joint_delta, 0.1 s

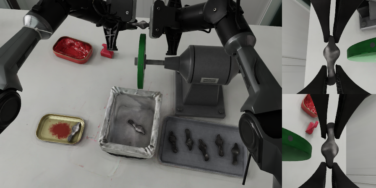R joints 18 131 -126 38 53 -103, 540 -18 211, 44 64 -63, 80 5 60, 7. L joints -18 126 -120 -34 52 91, 536 43 213, 46 -56 -69, -85 -4 -53, 11. Camera 1 -38 724, 53 6 -85, 10 -99 0

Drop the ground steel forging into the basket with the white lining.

R503501499498500503493 L500500500500500500489
